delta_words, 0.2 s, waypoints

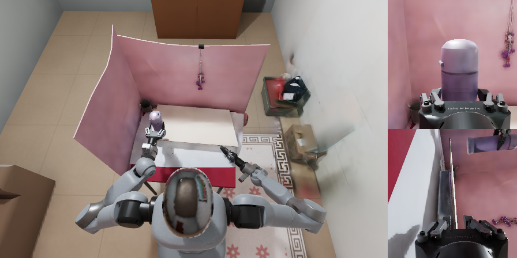R 180 1230 510, -72 4 69, 2 -100 7, 24. L -212 1027 592, 10 15 98, 99 0 -10, 69. Camera 1294, 0 88 47, 100 0 0

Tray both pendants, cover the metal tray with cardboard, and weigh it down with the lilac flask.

R right 11 up 24 near 9 tipaway 0 open 1 L away 1 cw 1 close 41
